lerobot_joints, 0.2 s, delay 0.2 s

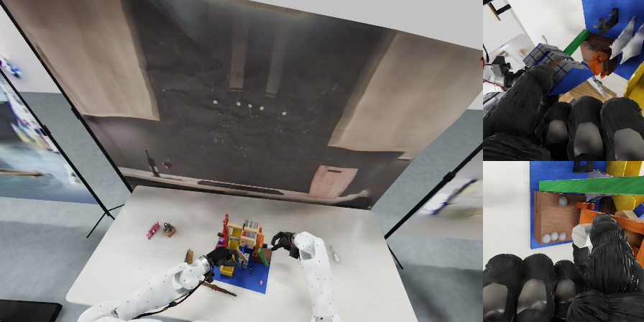R joints -73 -62 83 -93 -31 20 67, 454 -182 155, -23 88 -42, -68 17 72, 15, tips 0 -126 181, -7 -160 180, -4 -125 121, 9 -127 111, 20 -126 101. L joints 71 -38 -34 -118 -3 11 5, 353 -15 206, -19 -97 -15, 94 -14 -30, 0, tips 12 134 178, 3 155 177, 1 125 124, 13 124 111, 23 124 101. Camera -57 -39 1274, 71 3 -71, 5 -100 1
{"right_j1.pos": -72.9, "right_j2.pos": -61.7, "right_j3.pos": 82.7, "right_j4.pos": -92.9, "right_j5.pos": -30.6, "right_j6.pos": 19.7, "right_j7.pos": 67.3, "right_grip.pos": 16, "right_thumb_x.pos": -0.3, "right_thumb_y.pos": -125.6, "right_thumb_z.pos": 181.4, "right_index_x.pos": -6.5, "right_index_y.pos": -160.4, "right_index_z.pos": 180.1, "right_middle_x.pos": -3.8, "right_middle_y.pos": -124.9, "right_middle_z.pos": 120.6, "right_ring_x.pos": 8.8, "right_ring_y.pos": -127.4, "right_ring_z.pos": 110.5, "right_little_x.pos": 19.9, "right_little_y.pos": -125.6, "right_little_z.pos": 100.6, "left_j1.pos": 71.4, "left_j2.pos": -37.7, "left_j3.pos": -34.3, "left_j4.pos": -118.4, "left_j5.pos": -3.4, "left_j6.pos": 11.0, "left_j7.pos": 4.5, "left_grip.pos": 0, "left_thumb_x.pos": 11.7, "left_thumb_y.pos": 133.8, "left_thumb_z.pos": 177.8, "left_index_x.pos": 3.0, "left_index_y.pos": 154.7, "left_index_z.pos": 177.3, "left_middle_x.pos": 1.1, "left_middle_y.pos": 124.5, "left_middle_z.pos": 123.9, "left_ring_x.pos": 12.9, "left_ring_y.pos": 124.4, "left_ring_z.pos": 111.1, "left_little_x.pos": 23.2, "left_little_y.pos": 123.7, "left_little_z.pos": 101.1}

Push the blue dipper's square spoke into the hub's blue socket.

{"right_j1.pos": -72.9, "right_j2.pos": -61.7, "right_j3.pos": 82.7, "right_j4.pos": -92.9, "right_j5.pos": -30.6, "right_j6.pos": 19.7, "right_j7.pos": 67.3, "right_grip.pos": 0, "right_thumb_x.pos": -0.5, "right_thumb_y.pos": -125.7, "right_thumb_z.pos": 181.4, "right_index_x.pos": -6.6, "right_index_y.pos": -160.6, "right_index_z.pos": 180.2, "right_middle_x.pos": -3.8, "right_middle_y.pos": -124.9, "right_middle_z.pos": 120.6, "right_ring_x.pos": 8.8, "right_ring_y.pos": -127.4, "right_ring_z.pos": 110.5, "right_little_x.pos": 19.8, "right_little_y.pos": -125.6, "right_little_z.pos": 100.5, "left_j1.pos": 72.1, "left_j2.pos": -38.9, "left_j3.pos": -34.0, "left_j4.pos": -116.9, "left_j5.pos": -3.4, "left_j6.pos": 9.2, "left_j7.pos": 5.5, "left_grip.pos": 0, "left_thumb_x.pos": 11.6, "left_thumb_y.pos": 133.8, "left_thumb_z.pos": 177.9, "left_index_x.pos": 3.0, "left_index_y.pos": 154.8, "left_index_z.pos": 177.4, "left_middle_x.pos": 1.2, "left_middle_y.pos": 124.5, "left_middle_z.pos": 124.0, "left_ring_x.pos": 12.8, "left_ring_y.pos": 124.4, "left_ring_z.pos": 111.1, "left_little_x.pos": 23.3, "left_little_y.pos": 123.7, "left_little_z.pos": 101.2}
